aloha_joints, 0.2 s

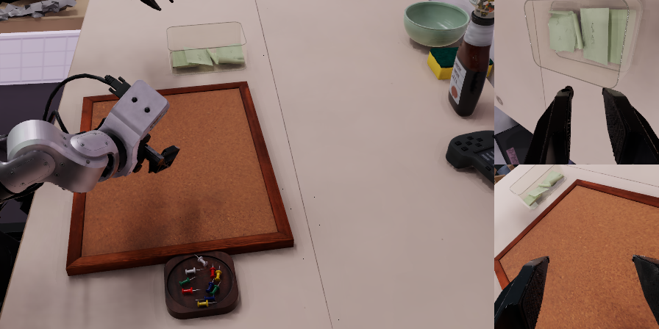R joints -30 -50 3 -6 52 53 43, 311 -110 109, 42 81 -41, 73 -57 -38, 66. L joints -39 96 -37 -23 -10 33 -42, 310 281 127, 57 6 -82, -82 -5 -57, 23. Camera 396 -746 592, 5 76 -65, 100 -8 -1
[-0.685, 1.680, -0.644, -0.398, -0.173, 0.574, -0.739, 0.28, -0.521, -0.876, 0.048, -0.106, 0.909, 0.923, 0.758, 0.81]

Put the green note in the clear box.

[-0.682, 1.685, -0.639, -0.401, -0.190, 0.578, -0.740, 0.29, -0.521, -0.876, 0.048, -0.106, 0.909, 0.923, 0.758, 0.81]
